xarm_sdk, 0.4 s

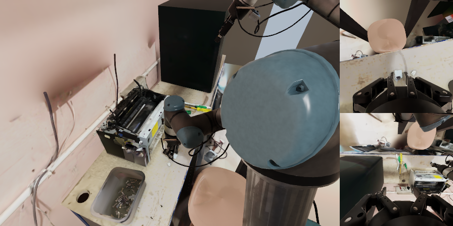R 365 -356 426, 46 0 -89, -1 100 0, 87. L 427 51 15, 0 1 -100, 18 98 0, 36. Camera 267 509 711, 27 -69 -67, -93 -36 0
right.set_servo_cartesian([365.2, -356.4, 425.7, -179.9, 27.6, -179.3])
right.set_gripper_position(846)
left.set_servo_cartesian([427.2, 50.7, 14.5, 179.8, -0.3, 169.6])
left.set_gripper_position(352)

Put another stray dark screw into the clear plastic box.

left.set_servo_cartesian([426.4, 57.0, 52.1, 180.1, -0.1, 168.2])
left.set_gripper_position(348)
